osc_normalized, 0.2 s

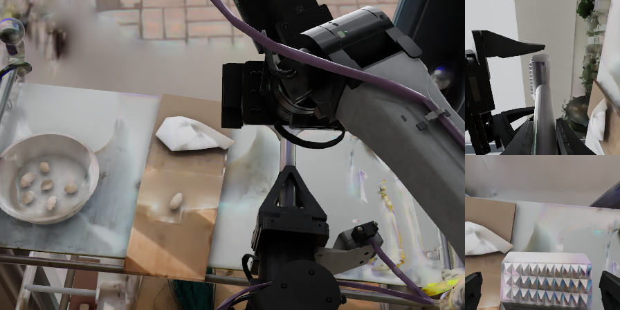R 458 -116 132, 51 -2 -86, -4 -100 0, 89. L 360 -115 123, 99 -11 -2, -1 3 -100, 15. Camera -6 2 714, 56 -8 -82, -5 -100 6

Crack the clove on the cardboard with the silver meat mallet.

[0.001, 0.000, -0.003, 0.000, 0.000, 0.000, -0.91, 0.000, 0.000, 0.000, 0.000, 0.000, 0.000, 1.00]
